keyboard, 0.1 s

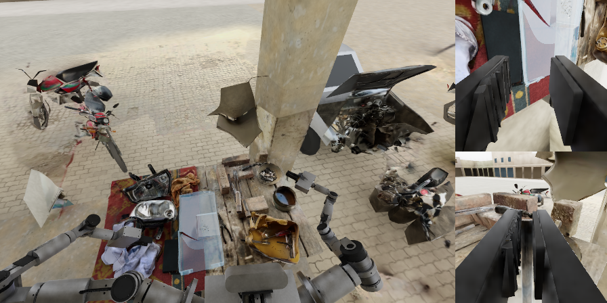R 412 1057 808, -79 6 61, 61 0 79, 8. L -420 1019 349, 63 77 11, 76 -64 11, 30. Camera 1206, -1 72 70, 100 1 0

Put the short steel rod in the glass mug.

R> d1 f5 s1 x3 L> x1
